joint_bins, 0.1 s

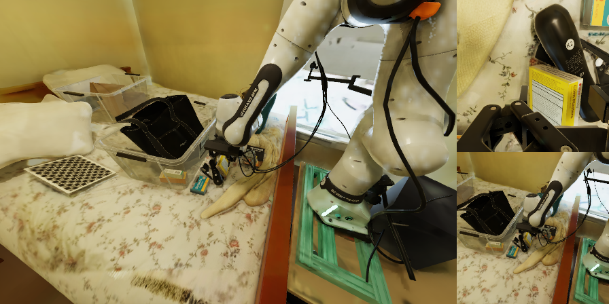R joints 5 22 -4 -140 4 162 75, 489 4 87, 3 0 -100, 98 22 3, 68. Camera 260 490 596, 30 -72 -63, -90 -44 7

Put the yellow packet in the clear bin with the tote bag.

128 129 128 127 128 130 128 196
